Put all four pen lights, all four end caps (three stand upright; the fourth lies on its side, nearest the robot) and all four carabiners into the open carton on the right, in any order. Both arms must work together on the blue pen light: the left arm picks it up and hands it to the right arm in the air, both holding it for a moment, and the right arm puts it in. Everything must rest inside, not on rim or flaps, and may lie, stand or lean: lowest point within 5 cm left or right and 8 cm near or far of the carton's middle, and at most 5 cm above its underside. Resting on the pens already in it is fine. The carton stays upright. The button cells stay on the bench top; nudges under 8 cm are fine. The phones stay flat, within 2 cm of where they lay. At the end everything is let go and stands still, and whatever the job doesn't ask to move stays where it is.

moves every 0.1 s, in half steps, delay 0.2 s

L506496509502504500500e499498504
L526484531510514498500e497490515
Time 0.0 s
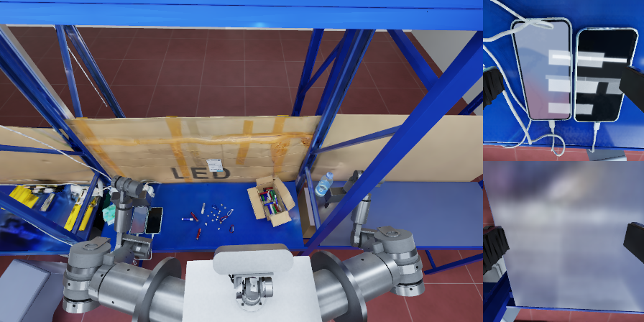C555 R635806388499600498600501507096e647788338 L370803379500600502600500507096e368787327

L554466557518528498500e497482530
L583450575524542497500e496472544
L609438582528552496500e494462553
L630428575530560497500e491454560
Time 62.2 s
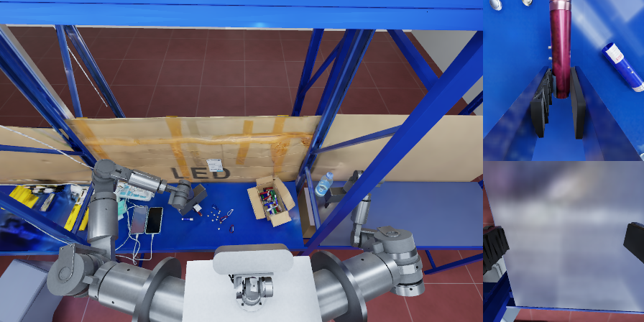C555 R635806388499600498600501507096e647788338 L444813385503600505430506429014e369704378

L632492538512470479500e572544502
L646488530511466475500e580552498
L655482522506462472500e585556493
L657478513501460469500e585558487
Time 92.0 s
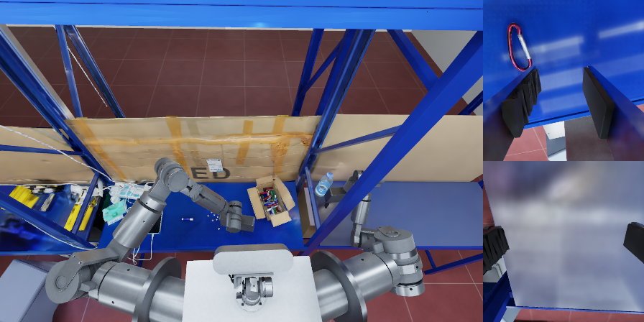C555 R635806388499600498600501507096e647788338 L500812355504600498599496483035e448673352

L476498514501486504500e502488491
L491498506e502496498
hold
hold
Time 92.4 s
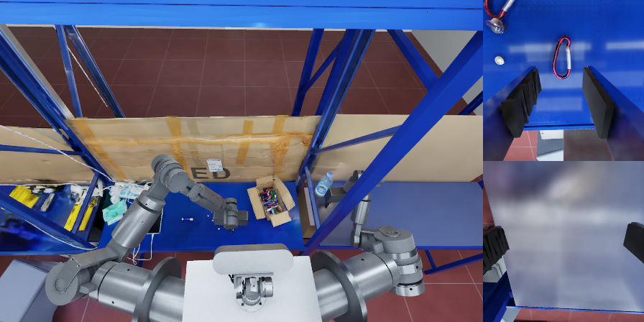C555 R635806388499600498600501507096e647788338 L492812359500600500600500498035e449669349

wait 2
L500512500
L500522500
L500524498
L500524498e487526524
L500522500e482530529
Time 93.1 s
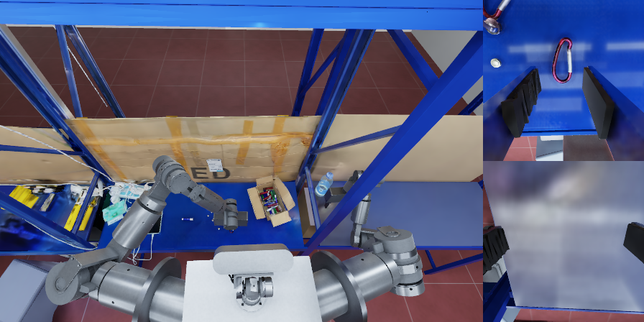C555 R635806388499600498600501507096e647788338 L492815359500600500600500498035e450671349

L499522496
L500514498
L500508500e486516518
L500510500e479520523
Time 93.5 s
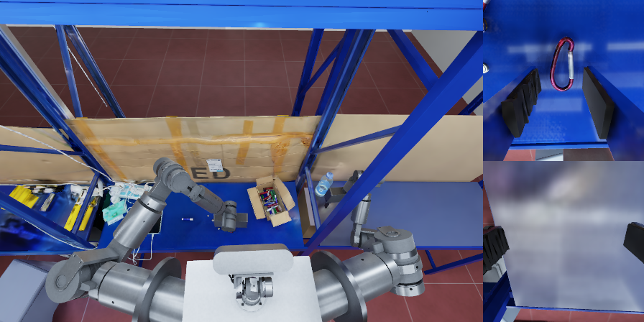C555 R635806388499600498600501507096e647788338 L492819359500600500600500498035e448676353

L500510498
L500508498
L500504500
L500502500e476518522
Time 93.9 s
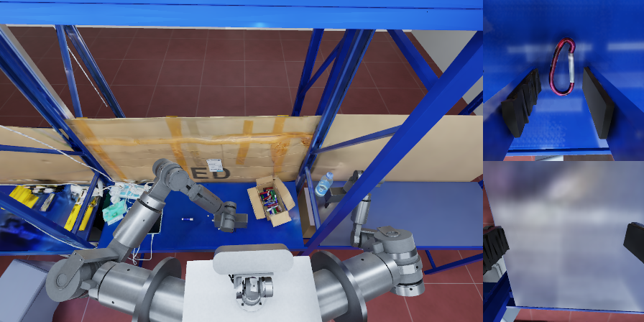C555 R635806388499600498600501507096e647788338 L492821359500600500600500498035e446679356

L500502500500500500482e476518522
L501502496500500498482
L500500500500500500495
hold
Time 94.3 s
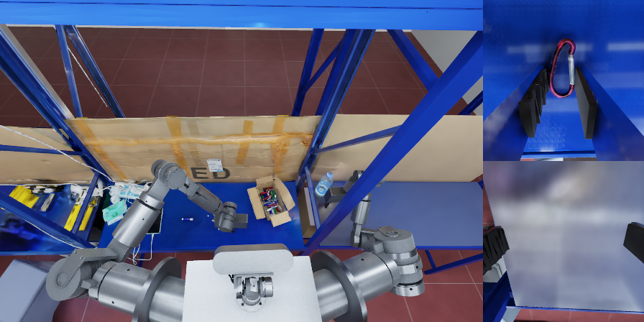C555 R635806388499600498600501507096e647788338 L492822359500600500600500498022e444681358

hold
hold
L500490500500500500506
L500478500
L500474500
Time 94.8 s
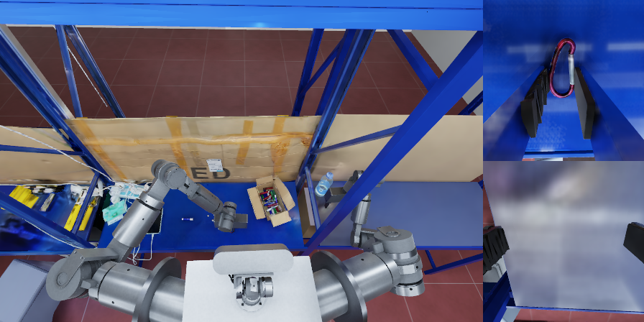C555 R635806388499600498600501507096e647788338 L492821359500600500600500498021e443681359

L500474500e470498519
L500474502e465504525
L502476500
L502486500
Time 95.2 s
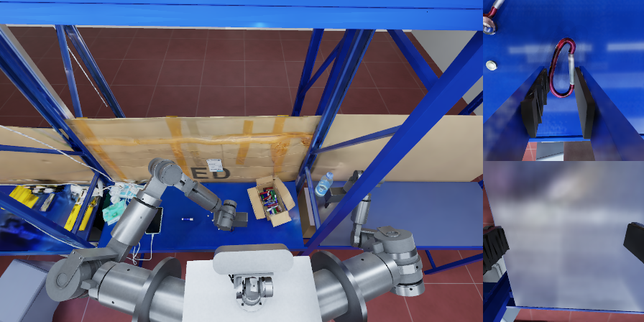C555 R635806388499600498600501507096e647788338 L492816359500600500600500498021e440679360

hold
hold
hold
L508500498500504498500e500504502
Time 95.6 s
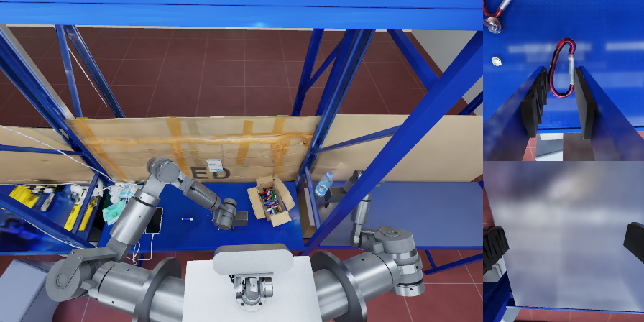C555 R635806388499600498600501507096e647788338 L492813359500600500600500498021e438678361

L529500493501516494500e499514504
L558498487502528489500e498532509
L586494482502538483500e497548513
L608488479503546477500e495560513
L619480483508550473500e495570513
